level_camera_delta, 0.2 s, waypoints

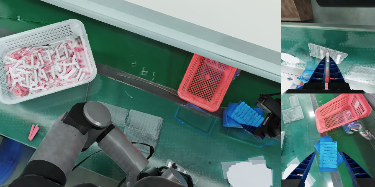R 375 1032 252, -47 81 35, 60 0 80, 85. L 125 1108 61, 25 95 21, -93 17 32, 7. Camera 1129, 0 95 30, 100 0 0

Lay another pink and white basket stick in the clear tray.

R500500500500500500501 L500500501500500500496
